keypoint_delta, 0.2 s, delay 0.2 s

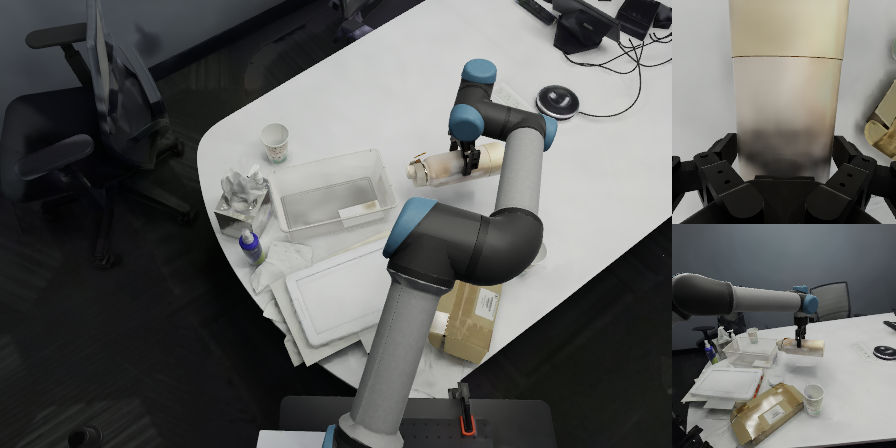R 339 1134 775, 4 98 -17, 24 -18 -96, 83. Camera 1310, 0 89 46, 100 0 0

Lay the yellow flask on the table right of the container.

R499539500509493462490507538
